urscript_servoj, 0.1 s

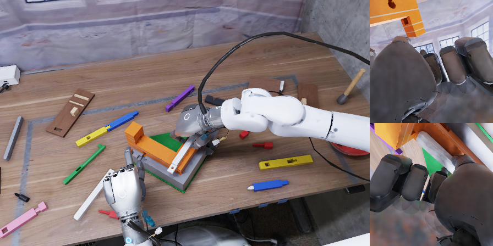R joints -8 -55 -69 -118 -37 1 38, 485 -20 110, 10 -6 -99, -72 -69 -3, 15, tips -28 -145 245, -28 -170 247, -8 -135 151, 11 -139 143, 32 -146 135. L joints 82 27 34 -112 65 37 47, 447 141 152, 89 -17 -43, 46 42 79, 26, tips -21 149 240, -21 183 240, 0 141 147, 18 145 139, 35 150 128. Camera 48 86 883, 55 -12 -83, -21 -98 0
servoj([-0.1399, -0.9663, -1.2028, -2.0571, -0.6371, 0.0237, 0.6590]) # right
rq_move(214) # right
set_thumb([-0.028, -0.145, 0.245]) # right
set_index([-0.028, -0.170, 0.247]) # right
set_middle([-0.008, -0.135, 0.151]) # right
set_ring([0.011, -0.139, 0.143]) # right
set_little([0.032, -0.146, 0.135]) # right
servoj([1.4246, 0.4700, 0.6006, -1.9473, 1.1379, 0.6456, 0.8163]) # left
rq_move(184) # left
set_thumb([-0.021, 0.149, 0.240]) # left
set_index([-0.021, 0.183, 0.240]) # left
set_middle([0.000, 0.141, 0.147]) # left
set_ring([0.018, 0.145, 0.139]) # left
set_little([0.035, 0.150, 0.128]) # left

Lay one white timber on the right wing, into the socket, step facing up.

servoj([-0.1421, -0.9702, -1.2032, -2.0703, -0.6472, 0.0145, 0.6664]) # right
rq_move(255) # right
set_thumb([-0.029, -0.145, 0.245]) # right
servoj([1.4246, 0.4698, 0.5998, -1.9463, 1.1389, 0.6453, 0.8163]) # left
rq_move(188) # left
set_index([-0.020, 0.183, 0.240]) # left
